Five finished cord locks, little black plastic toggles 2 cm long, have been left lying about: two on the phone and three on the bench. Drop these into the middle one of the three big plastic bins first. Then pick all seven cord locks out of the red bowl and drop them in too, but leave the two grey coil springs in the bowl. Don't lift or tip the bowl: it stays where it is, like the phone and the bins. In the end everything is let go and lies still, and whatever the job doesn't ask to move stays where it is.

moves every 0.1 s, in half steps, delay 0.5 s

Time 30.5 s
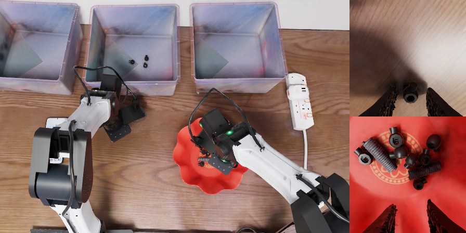C570 R538719295509599506557490582031 L454730319503600500553498415030

R501498502 L500502500497500500488
R502500499 L501502502499500498488
L501502502499500498488
L501482502502500499490
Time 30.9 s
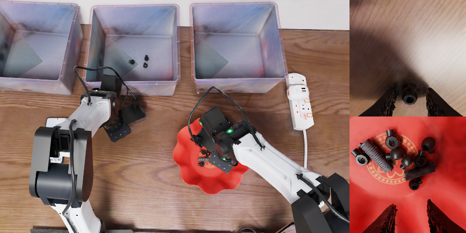C570 R538718297510599507556488582031 L454730319503600500553498415022

L502466503506500498490
L502454506509500498490
L501446512514500499490
L500438517517500500490
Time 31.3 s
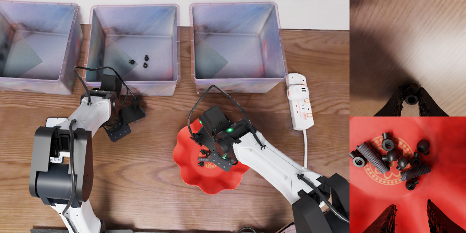C570 R538717298511599508556487582031 L454730319503600500553498415014

L499438518519500499490
L499444516517500500490
L499448516517500500490
L498448514516500501490
L498448511516500501490
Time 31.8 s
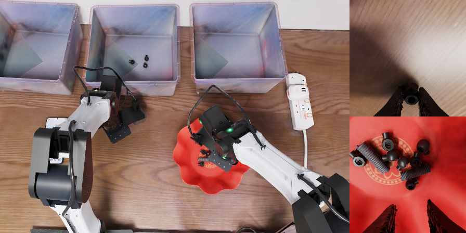C570 R538717298511599508556487582031 L455729317504600498553496415014

L498452511513500500490
L498458514513500500490
L498462514513500500490
L497464517513500500490
